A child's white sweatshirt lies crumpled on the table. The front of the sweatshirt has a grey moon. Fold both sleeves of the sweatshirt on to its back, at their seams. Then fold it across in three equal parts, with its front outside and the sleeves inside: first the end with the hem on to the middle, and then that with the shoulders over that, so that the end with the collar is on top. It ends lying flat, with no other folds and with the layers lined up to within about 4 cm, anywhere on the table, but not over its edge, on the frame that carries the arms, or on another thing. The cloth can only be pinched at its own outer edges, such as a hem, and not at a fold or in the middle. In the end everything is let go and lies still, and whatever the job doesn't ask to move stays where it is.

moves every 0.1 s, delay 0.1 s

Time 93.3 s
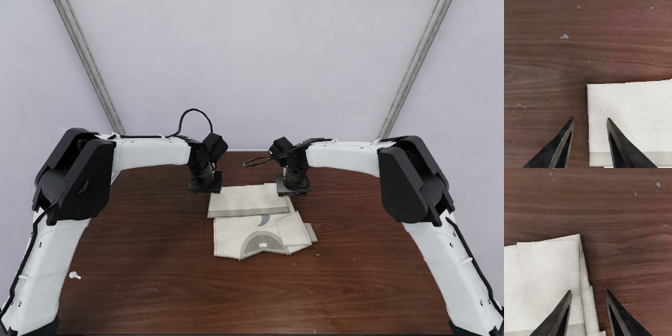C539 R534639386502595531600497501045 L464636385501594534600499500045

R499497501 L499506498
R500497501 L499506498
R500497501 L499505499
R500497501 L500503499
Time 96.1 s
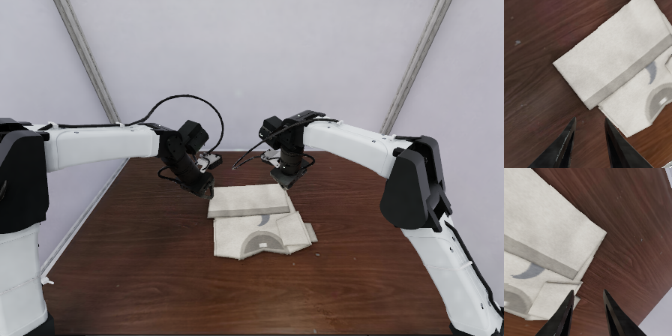C539 R530618377509595528568473568039 L466620367529594519580487441039

R501523476485466481494 L506476462504534485494
R500521477485466481494 L508475463506534483494
R499521478486466482494 L510475464508534481494
R499522478485466482500 L511476465510533480500
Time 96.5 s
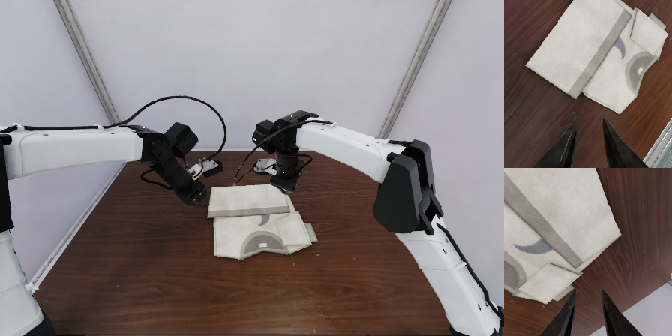C539 R528618372514596525539472587033 L467617355542590509557481420034

R500524477485466482500 L512478465511533479500
R500524478485466483500 L512479465512532478500
R500526478485467483500 L512481467512531478500
R500526479486468484500 L512483469512529478500
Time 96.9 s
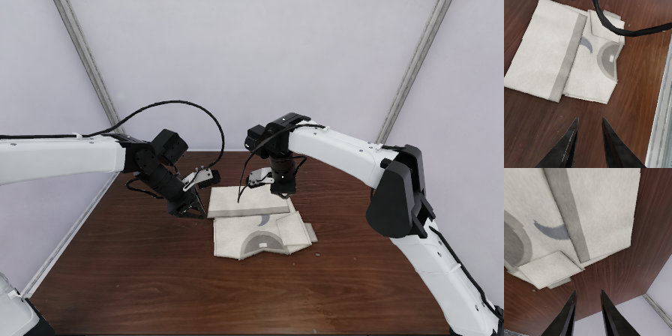C539 R526618367519595523507475597032 L468615344555583501530481406032

R500528480485469484494 L513485471512527478495
R500530481485470484494 L512488472512525478495
R502532482484470484495 L512491474512524478495
R502533483484471484500 L512492475513523478500
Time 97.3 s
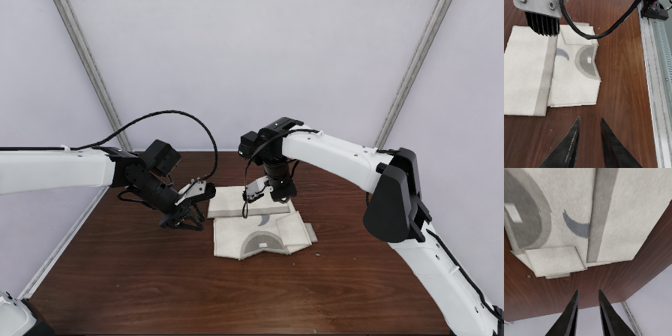C539 R525619363522595522476483596026 L470616336565576493505487401027

R503528487487479487500 L511489484510518482500
R504524491490487490500 L510486490507512486500
R505521493492493493500 L510483496505508489500
R506520494493496494500 L508485497503505491500
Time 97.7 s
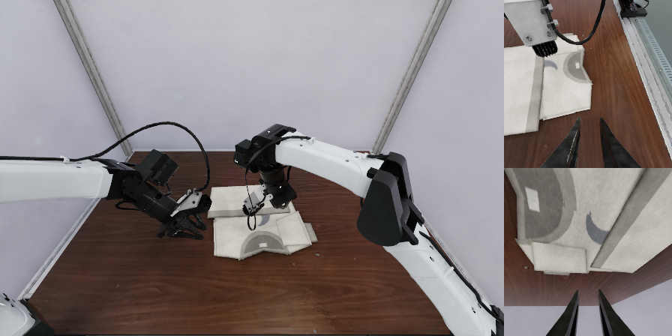C539 R524622360526594521457492590025 L471617332571570490491495401026

R506520494493498494500 L507486496502504492500
R506520494494499495500 L506486496501504492500
R505519494494499495500 L505488495500503493500
R504514495496500497500 L503492496500502495500
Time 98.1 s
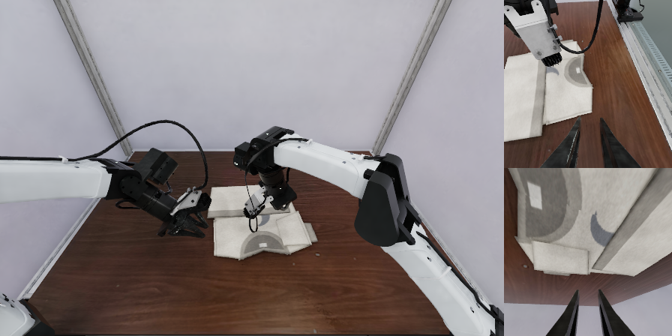C539 R524624360528594519455495589025 L472615332574567489488498401026

R503508496497500498500 L501496497
R503504497
R502503497
R502503497 L499502501
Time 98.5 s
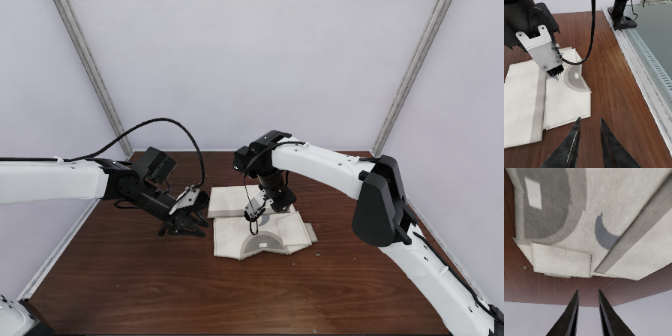C539 R525626359530594517454498589025 L473613331576564488486499401026

R500502498 L499502501
L499502501
L499502501
L499502501
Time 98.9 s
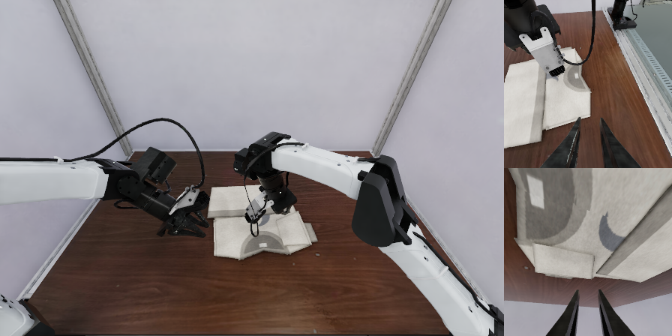C539 R526627359531594516454500589025 L473613330576564488486499401026

hold
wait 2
R509514506500501500500
R518529512499501499500
R517534512
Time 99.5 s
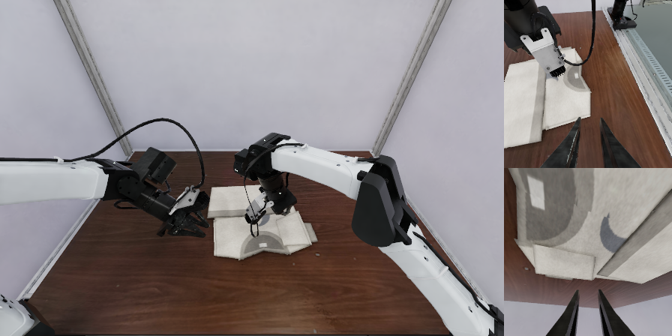C539 R527630358532594514454502589025 L473613330576564488486499401026

R510523516503501503500
R498507517506500505500
R493500512506499505500
R492499508504499505495
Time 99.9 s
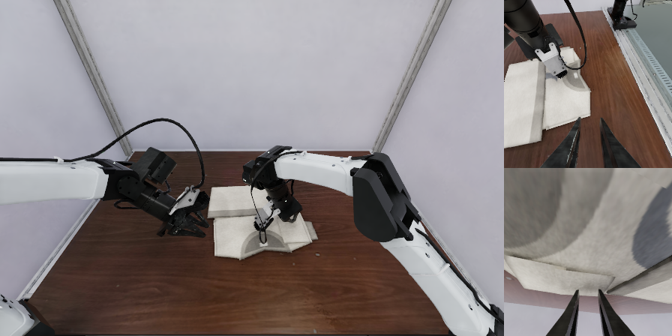C539 R532639360536593512456506590025 L473613330576564488486499401026

R493499507504499504495
R494499505503500504493
R494499504503500504500
R495499504502500503494
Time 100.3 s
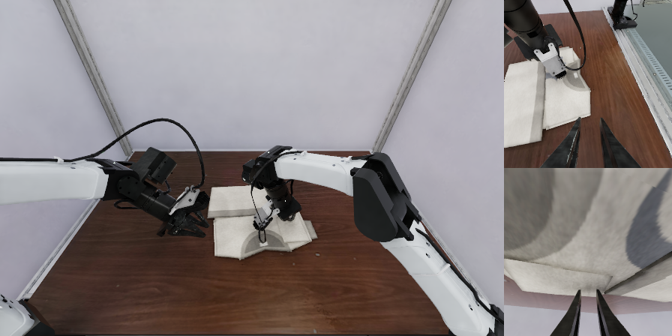C539 R532639361535593513455504589019 L473613331576564488486499401026

R496499503502500503495
R496499502501500502493
R497499502501500502495
R497499501500500501487
